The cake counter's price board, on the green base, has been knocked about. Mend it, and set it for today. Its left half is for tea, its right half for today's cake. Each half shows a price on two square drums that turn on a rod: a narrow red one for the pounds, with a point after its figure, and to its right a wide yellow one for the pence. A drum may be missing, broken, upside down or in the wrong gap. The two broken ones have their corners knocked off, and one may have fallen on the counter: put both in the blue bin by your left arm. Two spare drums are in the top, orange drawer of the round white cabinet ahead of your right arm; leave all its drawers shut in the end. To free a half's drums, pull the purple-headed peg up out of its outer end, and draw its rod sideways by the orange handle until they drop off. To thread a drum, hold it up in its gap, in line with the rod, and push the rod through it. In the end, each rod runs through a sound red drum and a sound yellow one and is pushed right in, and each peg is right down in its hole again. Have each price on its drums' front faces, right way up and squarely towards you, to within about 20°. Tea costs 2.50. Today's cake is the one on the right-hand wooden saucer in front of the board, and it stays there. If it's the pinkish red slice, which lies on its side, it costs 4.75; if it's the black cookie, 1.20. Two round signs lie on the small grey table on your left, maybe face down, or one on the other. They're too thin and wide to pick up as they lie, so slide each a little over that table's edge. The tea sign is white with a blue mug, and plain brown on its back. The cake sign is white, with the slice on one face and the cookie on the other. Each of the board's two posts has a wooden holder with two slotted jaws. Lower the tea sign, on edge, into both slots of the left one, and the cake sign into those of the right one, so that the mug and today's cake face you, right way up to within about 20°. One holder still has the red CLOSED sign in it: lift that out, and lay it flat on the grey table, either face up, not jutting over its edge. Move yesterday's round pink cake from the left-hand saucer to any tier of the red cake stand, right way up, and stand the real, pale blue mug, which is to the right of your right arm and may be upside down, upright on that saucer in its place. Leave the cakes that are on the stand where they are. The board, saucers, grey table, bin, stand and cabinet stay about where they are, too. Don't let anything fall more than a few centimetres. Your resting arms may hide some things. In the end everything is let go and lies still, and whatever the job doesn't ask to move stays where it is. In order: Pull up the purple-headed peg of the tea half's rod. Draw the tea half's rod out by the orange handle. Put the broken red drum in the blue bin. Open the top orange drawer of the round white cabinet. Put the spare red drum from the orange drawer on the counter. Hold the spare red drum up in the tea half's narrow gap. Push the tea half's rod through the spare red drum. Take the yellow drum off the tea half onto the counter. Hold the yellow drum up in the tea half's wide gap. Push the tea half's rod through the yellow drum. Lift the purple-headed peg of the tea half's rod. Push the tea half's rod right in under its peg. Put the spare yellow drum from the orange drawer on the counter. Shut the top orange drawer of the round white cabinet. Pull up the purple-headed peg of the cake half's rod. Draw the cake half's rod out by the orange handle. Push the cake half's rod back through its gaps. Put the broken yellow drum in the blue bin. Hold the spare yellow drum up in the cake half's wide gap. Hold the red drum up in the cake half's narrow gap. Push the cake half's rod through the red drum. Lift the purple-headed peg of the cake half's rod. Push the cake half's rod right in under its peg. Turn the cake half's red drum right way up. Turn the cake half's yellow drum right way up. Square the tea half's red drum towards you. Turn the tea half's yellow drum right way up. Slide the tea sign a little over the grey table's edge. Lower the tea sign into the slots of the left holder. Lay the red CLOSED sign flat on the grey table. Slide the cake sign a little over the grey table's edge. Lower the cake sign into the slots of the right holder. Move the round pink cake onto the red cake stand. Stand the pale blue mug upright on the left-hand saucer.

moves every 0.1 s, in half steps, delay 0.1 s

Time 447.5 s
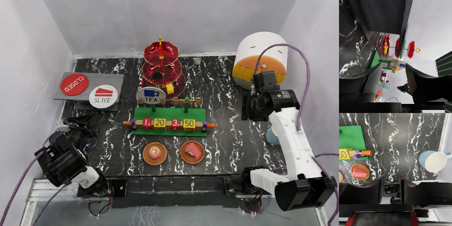C559 R578687352505589545600500490037 L421705368525508597494401510056

L481462514517490510500
L486470510515494508500
L488474510510494507500
L490478507510496507500
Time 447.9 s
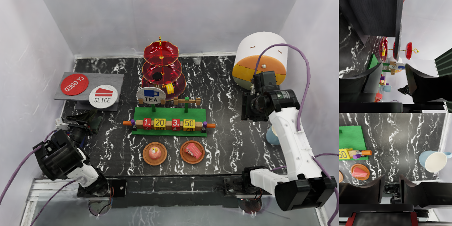C559 R578687352505589545600500490037 L419702369522504597496400505056

L492486507506498505500
L493486506506498505500
L495490506
L497492505
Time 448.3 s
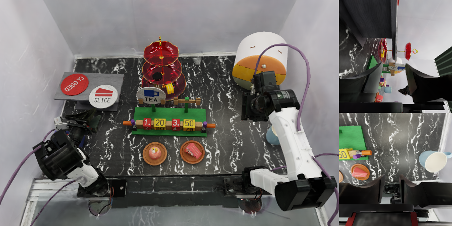C559 R578687352505589545600500490037 L418700370520503598497400503056

L499496502
hold
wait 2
L505500511500506500500
L509500522500510500500
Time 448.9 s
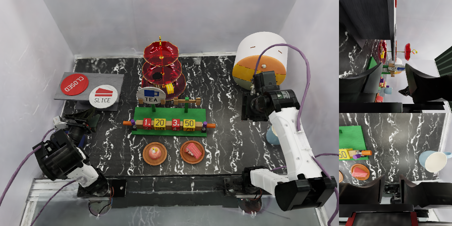C559 R578687352505589545600500490037 L418700370520502598498400502056

L513502532500514500500
L516510535497514497500
L512514521495510497500
L510512520495508497500
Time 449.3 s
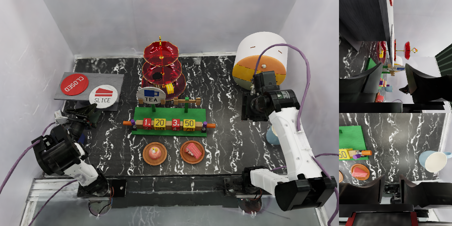C559 R578687352505589545600500490037 L420699375526501597499400501056

L507510519495508497500
L509514522495508497500
L509520516493506496500
L508522512492506494500
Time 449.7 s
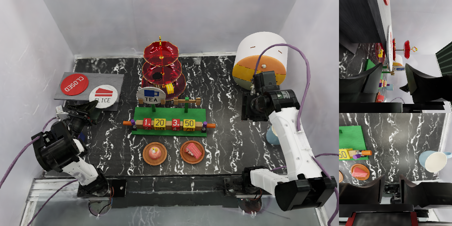C559 R578687352505589545600500490037 L421698378530500595500400500056

L508520512493506496500
L507518517494506495500
L509516518495508497500
L508516512495506497500
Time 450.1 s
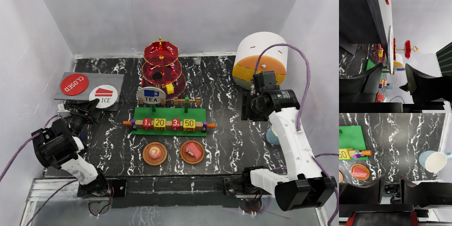C559 R578687352505589545600500490037 L422698381533500595500400500056

L504514507495504497500
L503516503495502497500
L504518501493502496500
L504518501493502496500
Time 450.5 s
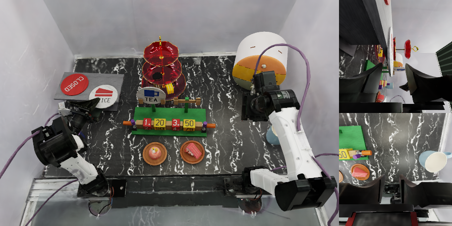C559 R578687352505589545600500490037 L422698381534500594500400500056

L504516501494502495500
L502516499495502497500
L502514499
hold
hold
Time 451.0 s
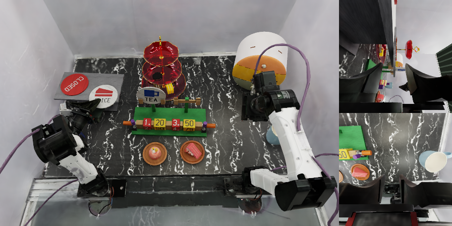C559 R578687352505589545600500490037 L422700382534502594498400503056

hold
L500498500500500500477
L500498500500500500477
L500496500500500500463
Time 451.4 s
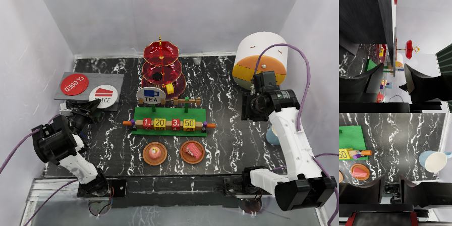C559 R578687352505589545600500490037 L422700382534502594498400503034

L500496500501500502478
L500496500501500502485
L500494500
L500494500501500502488
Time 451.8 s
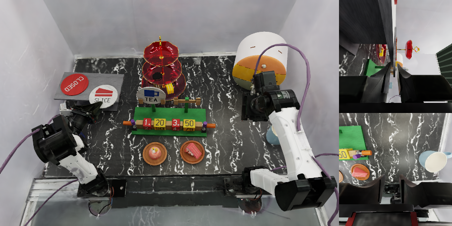C559 R578687352505589545600500490037 L422700382534502594498400503012

L500494500502500501488
L500494500502500501494
hold
hold
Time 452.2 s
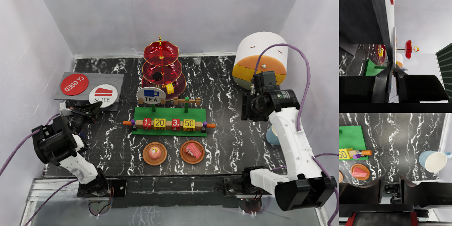C559 R578687352505589545600500490037 L422699382534501594499400502004

hold
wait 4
R468486497501500531506 L499486498505500503497
R436472496504498563506 L499470498510500507497
R407456494505496590506 L500446494518500511497
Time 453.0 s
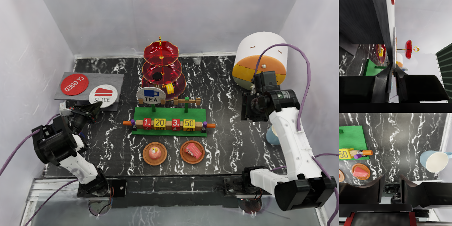C559 R577687352500589545599505490040 L422699382534501594499400502004

R388444493510494605500 L501426489523500516497
R372434491512492613507 L515410485523508514497
R368428490515490616506 L526408482518516513497
R368432488512490619507 L552406477509534508497
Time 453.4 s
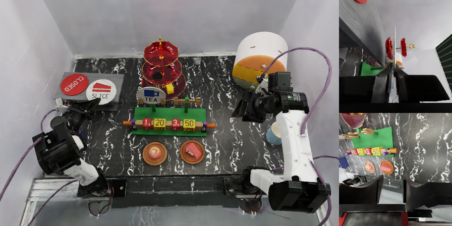C559 R563680351458576549583554488049 L424686380536492593507401488004

R370430490512488621500 L571406473499548502497
R371420494513490617506 L601416469485566498497
R374410495516490612500 L619424464476576495497
R370398498518490599500 L634442459467582493497
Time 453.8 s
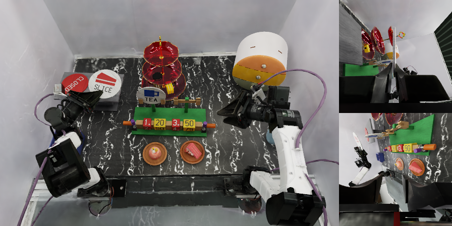C559 R548677350429548552549586488054 L434671377555489583511403480004

R371390502517490589500 L637452456462584492497
R374392511515494573500 L642462452460582493497
R379398521513502559500 L642466451463578494497
R399416538512508542500 L640478453463570496497
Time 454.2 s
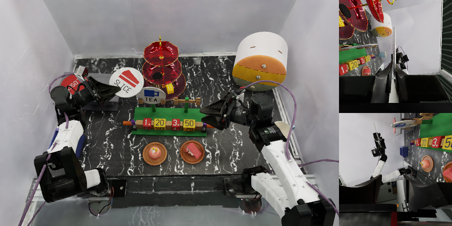C559 R524667347412514545513599493055 L460659370587496548503401486004

R422440556510514528500 L638488458466562497497
R459460552509516518500 L635510463470544498497
R483460536512516513500 L636524467477528498497
R496450516516510512500 L589524485481512499497
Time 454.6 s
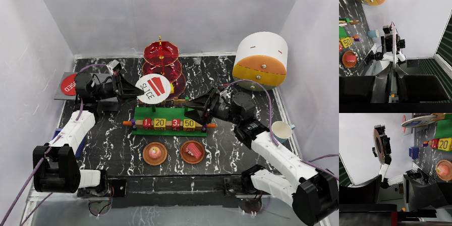C559 R515667353413509548505599490055 L484657360598499518500400495004

R497450505518506511500 L543520506484498501497
R498456501515502508500 L505516524486490502497
R498460499515502508500 L495514524488488501497
R498466499512500507500 L495514520490492501497
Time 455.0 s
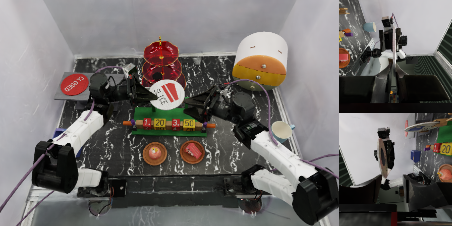C559 R514663355414505550503600494055 L490658359599499515500400498004

R499476496508500506500 L495512518490494501497
R499486496 L496512514490496501497
R499494498 L496508509492496500497
L499504502
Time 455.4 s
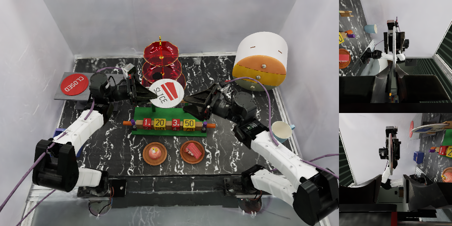C559 R514660354414501550500600498055 L490659361598500518500400501004

R500504500
R500506500
R500506500
R500506500
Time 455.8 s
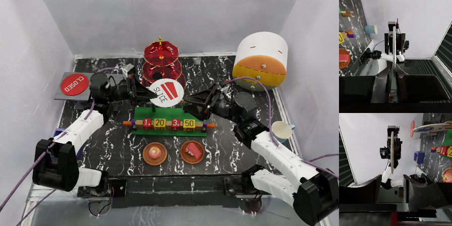C559 R514660354414501550500600498055 L490659361598501519500400502004

R500506500
R500506500
R500506500
R500506500
R500506500
R500504500
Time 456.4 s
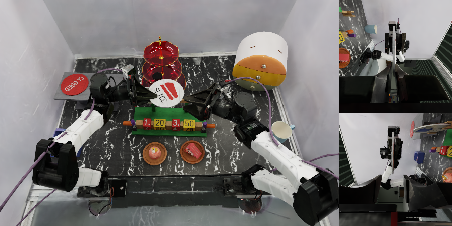C559 R514660354414501550500600498055 L490660361598501519500400503004

R500504500 L501496498
R500504500 L501496498
R500504500 L499496498
R500504500
R500504500
R500504500
R488506508
R473506516
R462504521
R462496526
R472482525507502502500
R478474523509504504500
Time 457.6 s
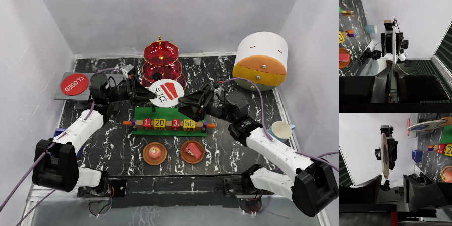C559 R508664356413506549503600493055 L490660361598501519500400503004

R481474520509504504500
R480478516509502504500
R482482516509502504500
R482482518509502504500
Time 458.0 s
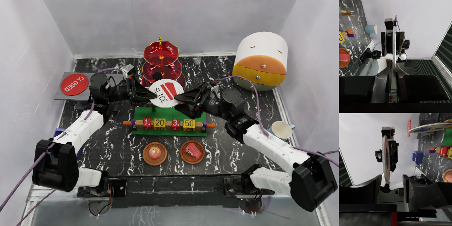C559 R506663358413505549503600494055 L490660361598501519500400503004

R482482518509502504500
R484478515509502504500
R489478512509502504500
R492480509509502504500
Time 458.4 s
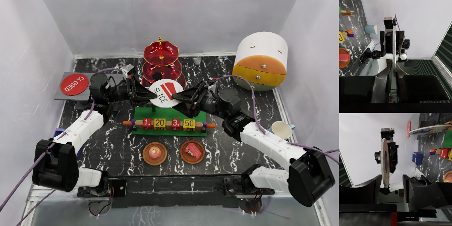C559 R504663359413506550503600494055 L490660361598501519500400503004

R496480507509500504460
R496482507509500504460
R496482507507500502460
R497496505504500499484
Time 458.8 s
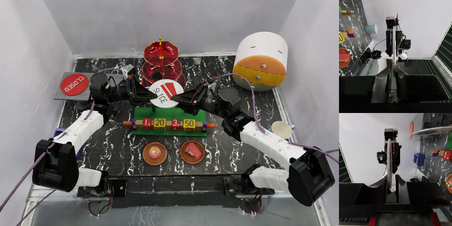C559 R504661360414502550500600497010 L490660361598501519500400503004

R497502505501500498491
R497510505
R499510502
R499510502
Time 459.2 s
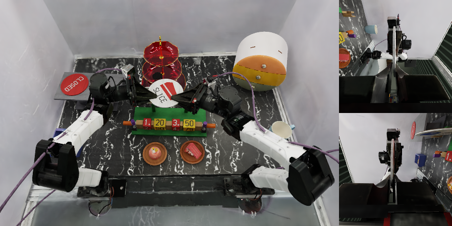C559 R503660360413501550500600498004 L489660361598501519500400502004

R501510502 L503500497
R501510502 L503500497
R501510502
R501510502
R501510502
R501510502
R501510502
R501508502
R501508502
R501508502
R500508500
R500508500 L500500500500502500540
R500508500 L500500500500502500540
R500506500 L502500499500500500535
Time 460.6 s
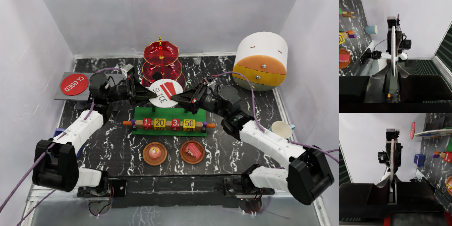C559 R503663361414505550504600497004 L489659362598500520500400502041

R503482495502500508498
R503480495502500508498
R503480495502500508498
R503480497502500508498
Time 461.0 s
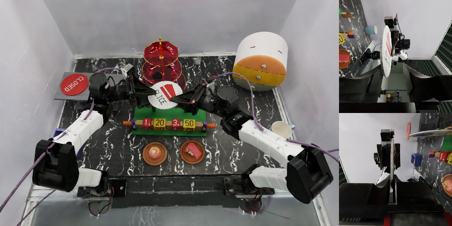C559 R503663361414506550505600497004 L489659361598500519500400502045

R503480495502500508498
R503482495502500508498 L478502496
R501482496502500508498 L459502495
R501484496504500505498 L450502492
R501486498 L457506489
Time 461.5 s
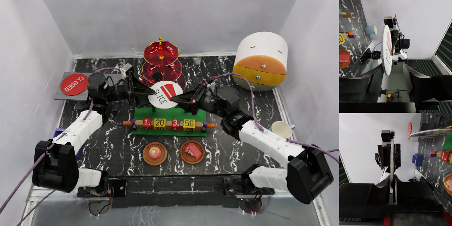C559 R503662361414504551502600496004 L486658362598500521500400500045

R499492498 L466512483494504502500
L470514484492506502500
L469516486492504502500
L469516488492504502500
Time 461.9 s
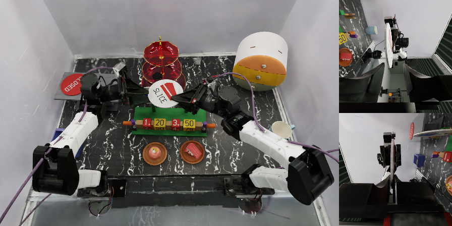C559 R503661360414502551501600497004 L482657361598499521500400498045

L473518487492504500500
L474518489492504500500
L474518489492504500500
L476512490494502502500
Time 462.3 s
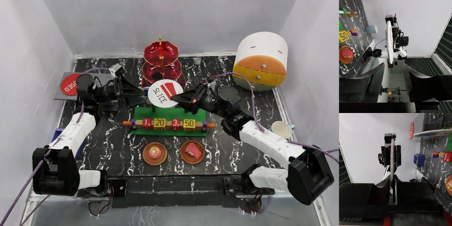C559 R503661360414502551501600497004 L478658360598500520500400500045

L483512490
L489512491
L492514494494502500500
L493516496494502500500
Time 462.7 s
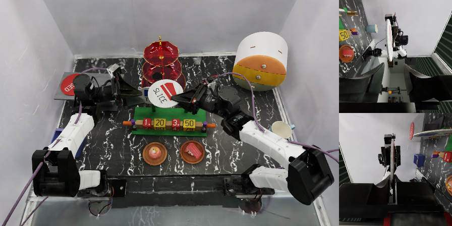C559 R503661360414502551501600497004 L477657359598500520500400499045

L493516498494502500500
L493514498494502500500
L496508499
L498506501
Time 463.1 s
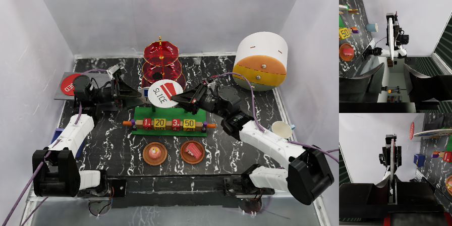C559 R503661360414502550501600497004 L476659359598500519500400501045

hold
hold
L501502504
L499502504
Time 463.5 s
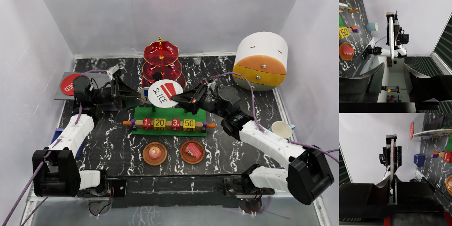C559 R503661360414502550501600497004 L476659358598500518500400501045

L501502504
hold
hold
hold
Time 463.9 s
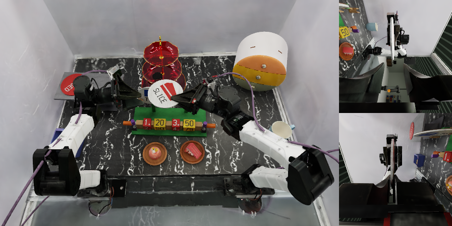C559 R503661360414502550501600497004 L476659359598500519500400502045

R511504509527488484498 L462510497507494517500
R520508519554478470498 L422520491514490533500
R528510525577468457498 L396530486516484562500
R533508526590462451498 L387542468517484587500
R529508514595454447498 L371562456510482612500
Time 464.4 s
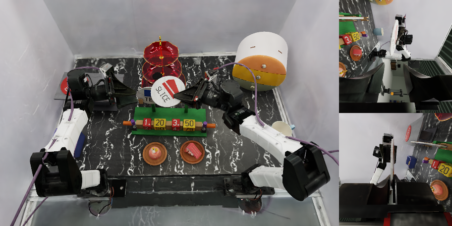C559 R507662366410504544517596524004 L469660363596509526510401497045

R528514509596450445498 L352580449506476636500
R530522510596450443498 L334590436502474658500
R534530511594450444498 L323596420496476674500
R539536512592452442498 L317600407489478678500
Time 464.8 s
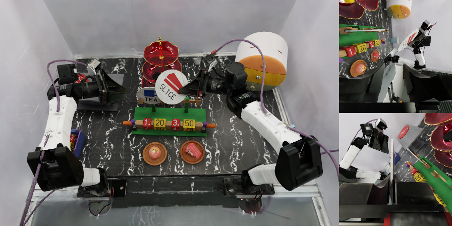C559 R510661370405512529529566569004 L456665367580540544547412496045

R541538513590452443498 L320600402481480670500
R546542514588454443498 L333594411478482646500
R548546515584454444498 L345576432484482625500
R555552517572458448498 L340568453490484601500
